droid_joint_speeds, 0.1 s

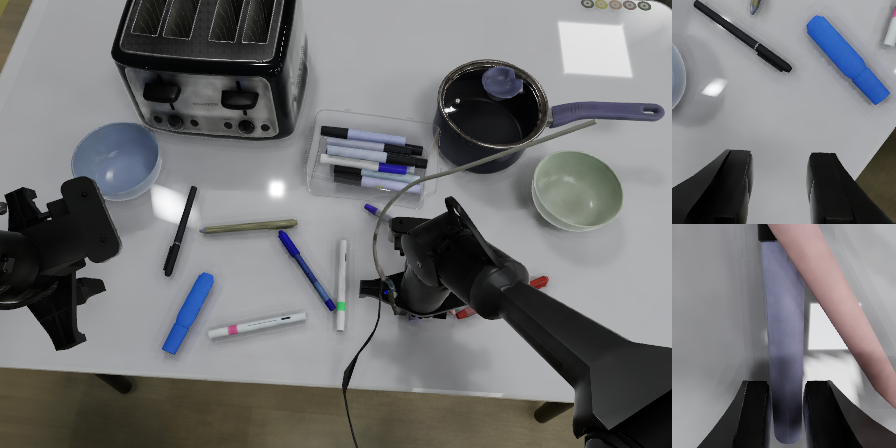R joints 31 109 -70 0 52 36, 299 -119 13, -2 -1 -100, -6 -100 1, 15. L joints -3 80 -66 0 66 58, 284 265 184, 31 -3 -95, -87 -40 -27, 26. Camera 111 -14 692, 42 1 -91, 3 -100 0

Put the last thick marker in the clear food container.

[0.13, -0.31, 0.27, 0.00, 0.01, 0.12, 1.00, 0.00, 0.00, 0.00, 0.00, 0.00, 0.00, 0.70]
